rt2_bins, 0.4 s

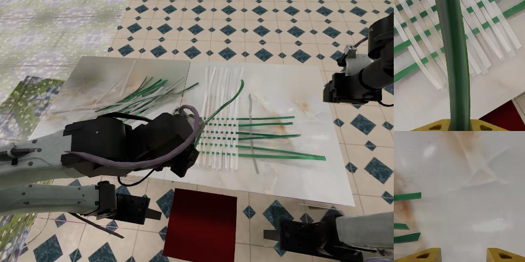R 363 -319 184, 34 -2 -94, -1 -100 1, 24. L 151 68 174, 41 -35 -84, -47 -87 14, 8. Camera -17 -9 619, 46 14 -88, 15 -99 -7

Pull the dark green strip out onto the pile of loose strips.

0 128 128 128 128 128 128 189 155 154 128 128 129 122 250
